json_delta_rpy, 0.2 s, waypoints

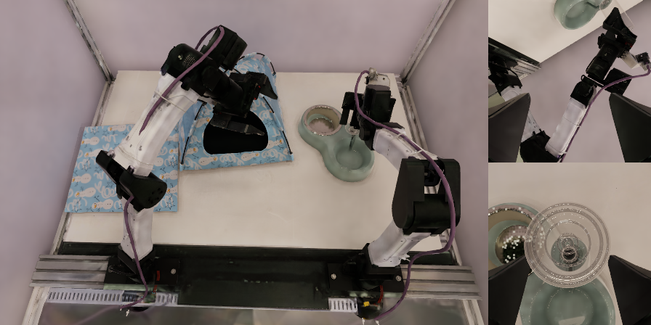R 465 -329 134, 82 -15 -55, -18 -98 1, 87. L 309 -16 333, 23 -48 -84, 85 -32 42, 88. Camera -181 8 945, 50 3 -87, 3 -100 -1

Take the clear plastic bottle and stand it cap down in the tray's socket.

{"right": {"position": {"x": 3.5, "y": -0.8, "z": 4.5}, "rotation": {"roll": 0.0, "pitch": -0.9, "yaw": -0.5}, "grip": 1.00}, "left": {"rotation": {"roll": 0.0, "pitch": -0.1, "yaw": 0.1}, "grip": 1.00}}
